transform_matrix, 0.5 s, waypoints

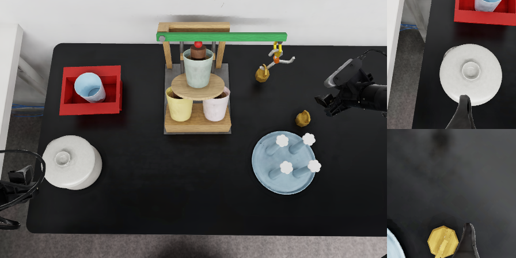R 461 -371 129, 45 28 -85, 64 -77 9, 56. L 228 314 327, 55 4 -83, 8 -100 0, 57. Camera 149 -6 859, 28 -1 -96, -2 -100 0
right matrix: 0.626 0.636 0.451 0.461 0.580 -0.766 0.276 -0.371 0.521 0.089 -0.849 0.129; gripper: 0.056
left matrix: 0.832 0.080 0.549 0.228 0.067 -0.997 0.043 0.314 0.550 0.001 -0.835 0.327; gripper: 0.057

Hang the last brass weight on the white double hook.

right matrix: 0.453 0.833 0.317 0.418 0.692 -0.553 0.463 -0.368 0.561 0.010 -0.827 0.078; gripper: 0.057
left matrix: 0.832 0.080 0.549 0.228 0.068 -0.997 0.042 0.314 0.551 0.002 -0.835 0.327; gripper: 0.058
